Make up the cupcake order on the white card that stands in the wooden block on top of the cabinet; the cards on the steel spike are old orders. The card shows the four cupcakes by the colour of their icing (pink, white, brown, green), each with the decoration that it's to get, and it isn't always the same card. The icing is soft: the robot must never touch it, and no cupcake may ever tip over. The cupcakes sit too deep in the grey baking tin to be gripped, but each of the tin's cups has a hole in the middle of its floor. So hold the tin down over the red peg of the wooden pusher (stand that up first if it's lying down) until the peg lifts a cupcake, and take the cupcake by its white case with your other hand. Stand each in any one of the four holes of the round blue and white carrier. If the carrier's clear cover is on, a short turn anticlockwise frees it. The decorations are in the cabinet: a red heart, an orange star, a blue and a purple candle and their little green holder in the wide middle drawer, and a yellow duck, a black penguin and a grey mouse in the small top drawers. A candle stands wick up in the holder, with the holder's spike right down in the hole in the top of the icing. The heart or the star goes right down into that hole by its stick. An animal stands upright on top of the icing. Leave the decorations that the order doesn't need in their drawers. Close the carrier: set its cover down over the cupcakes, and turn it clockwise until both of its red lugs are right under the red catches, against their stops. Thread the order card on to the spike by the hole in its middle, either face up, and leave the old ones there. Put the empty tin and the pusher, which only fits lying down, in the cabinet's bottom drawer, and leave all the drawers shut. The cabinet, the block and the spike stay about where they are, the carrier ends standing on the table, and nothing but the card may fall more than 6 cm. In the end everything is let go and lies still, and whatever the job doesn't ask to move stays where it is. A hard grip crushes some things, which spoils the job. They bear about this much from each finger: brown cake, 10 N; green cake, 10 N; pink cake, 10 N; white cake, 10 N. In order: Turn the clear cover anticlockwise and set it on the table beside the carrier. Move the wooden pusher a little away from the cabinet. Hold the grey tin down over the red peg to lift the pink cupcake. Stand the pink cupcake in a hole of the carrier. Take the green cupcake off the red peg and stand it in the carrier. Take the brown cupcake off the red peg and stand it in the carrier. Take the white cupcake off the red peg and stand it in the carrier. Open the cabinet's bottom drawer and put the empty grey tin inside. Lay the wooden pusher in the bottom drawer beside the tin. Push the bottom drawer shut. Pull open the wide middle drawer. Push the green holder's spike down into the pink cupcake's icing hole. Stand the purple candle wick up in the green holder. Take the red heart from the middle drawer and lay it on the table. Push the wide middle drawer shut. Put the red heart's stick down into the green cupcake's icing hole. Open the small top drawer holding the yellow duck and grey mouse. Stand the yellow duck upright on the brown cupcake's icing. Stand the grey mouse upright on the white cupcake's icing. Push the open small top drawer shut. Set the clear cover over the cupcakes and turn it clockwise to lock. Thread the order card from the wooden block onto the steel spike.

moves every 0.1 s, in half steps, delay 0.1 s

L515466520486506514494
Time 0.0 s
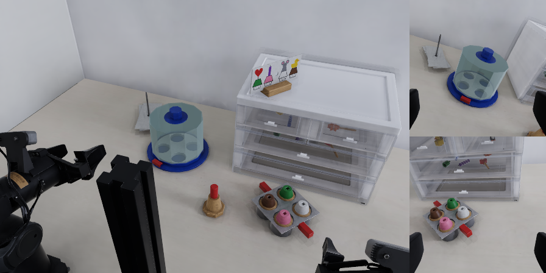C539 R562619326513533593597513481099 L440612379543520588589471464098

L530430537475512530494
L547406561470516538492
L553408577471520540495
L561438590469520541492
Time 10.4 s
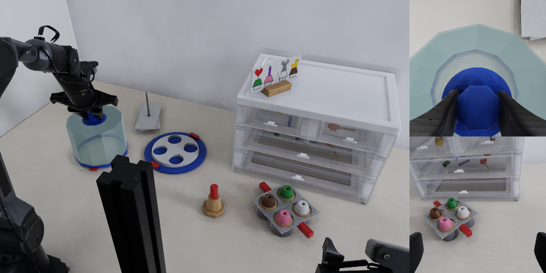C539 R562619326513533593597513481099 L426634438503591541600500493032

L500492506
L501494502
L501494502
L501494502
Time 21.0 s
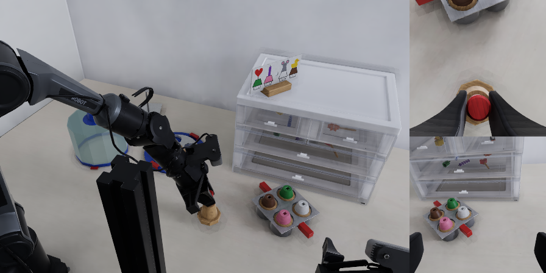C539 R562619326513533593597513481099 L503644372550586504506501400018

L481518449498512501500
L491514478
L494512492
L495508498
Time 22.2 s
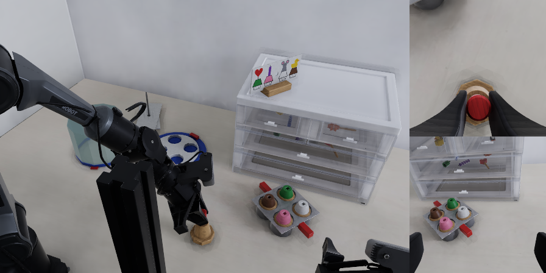C539 R562619326513533593597513481099 L500648364550587499499500400018

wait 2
L500504500
L500510500
L500512500
L500514500
L500510500
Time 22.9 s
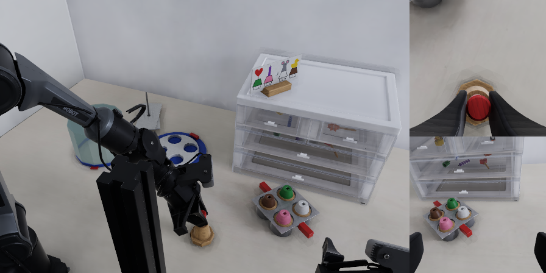C539 R562619326513533593597513481099 L500649364550586499499500400018

L500506500
hold
hold
hold
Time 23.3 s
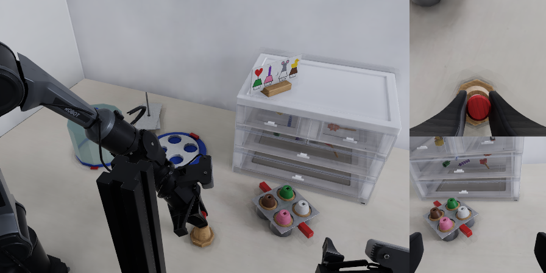C539 R562619326513533593597513481099 L500650364550586500499500400018

L500502500498500501528
L500502500498500501528
L499502498500500500517
hold
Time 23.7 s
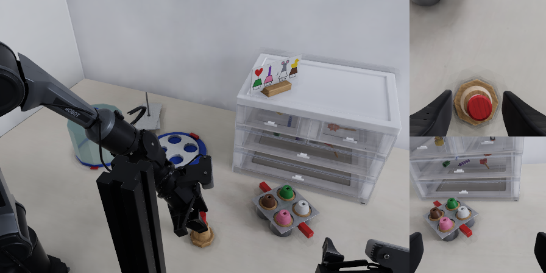C539 R562619326513533593597513481099 L500650364550586500499500400043

hold
hold
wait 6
R526480531490502476491 L492480501
R526480531490502476491 L492480501
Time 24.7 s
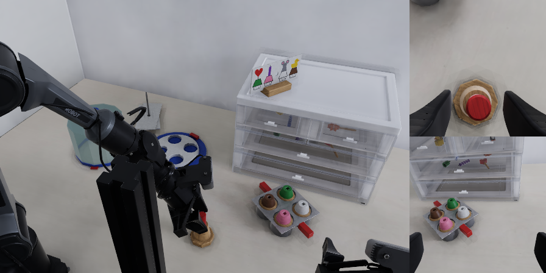C539 R562619327514534593597512481097 L500650364550586500499500400044

R518476523496500480495 L492484501
R508482510503500490500 L497490497
R506492504 L497492497
R505492502 L497492497
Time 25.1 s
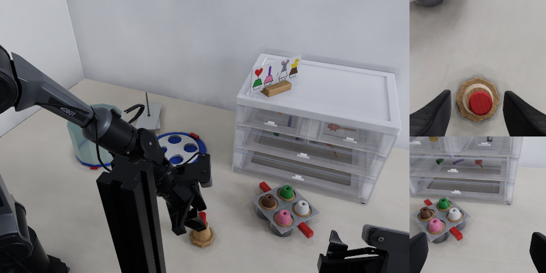C539 R564617329517536592598504481091 L499648364550587501499502400044

R503492503 L498492496
R503494503 L499494498
R503496501
hold
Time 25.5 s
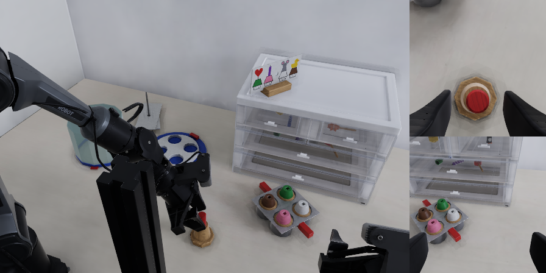C539 R565617330517536592598502481091 L499648364550587500499501400044

hold
R526482552490496471490 L488468503
R527482556490496470490 L488468503
R517480543496494476495 L490478502
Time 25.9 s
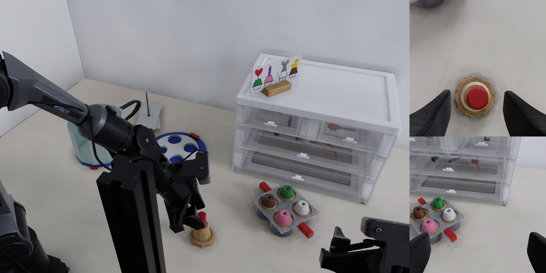C539 R567616333520538590598497480084 L498645364550586500499500400044

R505490517502496488500 L498492501
L503496501
L503498503
L505498502
